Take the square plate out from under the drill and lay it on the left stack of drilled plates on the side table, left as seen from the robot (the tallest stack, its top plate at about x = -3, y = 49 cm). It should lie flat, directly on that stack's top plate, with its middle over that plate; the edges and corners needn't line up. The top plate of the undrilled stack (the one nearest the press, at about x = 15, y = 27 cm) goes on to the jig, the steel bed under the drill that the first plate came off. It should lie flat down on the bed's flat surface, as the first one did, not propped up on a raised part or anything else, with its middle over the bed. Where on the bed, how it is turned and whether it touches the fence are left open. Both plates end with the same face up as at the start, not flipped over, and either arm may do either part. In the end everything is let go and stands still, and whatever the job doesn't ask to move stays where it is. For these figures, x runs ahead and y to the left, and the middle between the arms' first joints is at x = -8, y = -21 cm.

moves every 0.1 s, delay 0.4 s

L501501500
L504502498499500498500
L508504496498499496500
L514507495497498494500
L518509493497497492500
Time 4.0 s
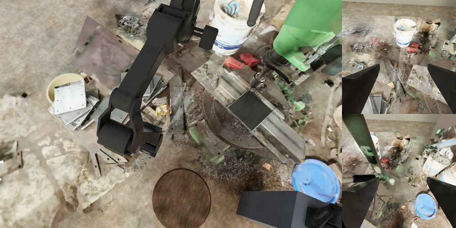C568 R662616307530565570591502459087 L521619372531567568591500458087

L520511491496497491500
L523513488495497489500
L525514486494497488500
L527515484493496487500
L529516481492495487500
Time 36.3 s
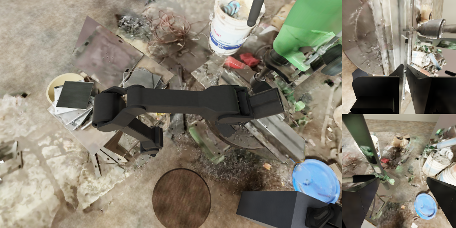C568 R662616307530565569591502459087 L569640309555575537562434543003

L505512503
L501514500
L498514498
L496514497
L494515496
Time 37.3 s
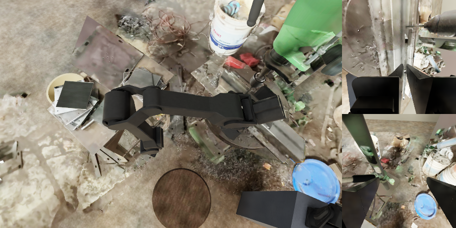C568 R662616307530565569591502459087 L574648310555573540559432544003

L497512499
L497513499
L496514499499500502506
L497510500
L497510500
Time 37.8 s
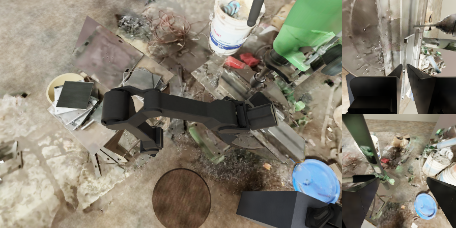C568 R662616307530565569591502459087 L573654308556573540558431544006

L498510500500500501506
L497511499
L497510499
L498509500
L498509499
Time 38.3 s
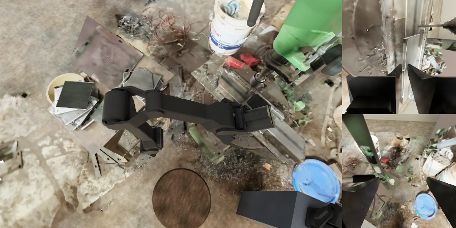C568 R662616307530565569591502459087 L572657308555573540558432544007

L497509499500500502506
L497509500
L497509500
L498509500
L498508500
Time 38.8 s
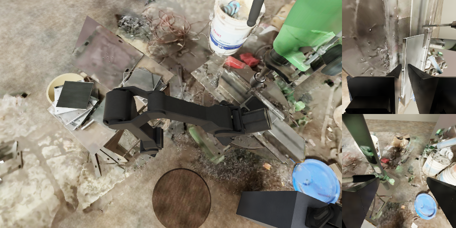C568 R662616307530565569591502459087 L572661308556573540558431544008

L498508500
L498508500
L497507500499500501506
L497508500
L498508500
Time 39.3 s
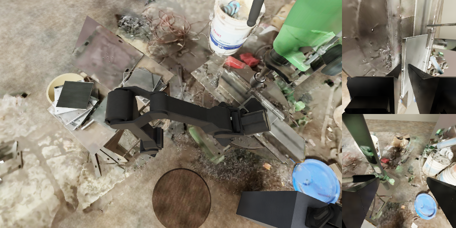C568 R662616307530565569591502459087 L572663308555573540558432544009

L498507499
L498505500
L498504500
L498504500
L498504500
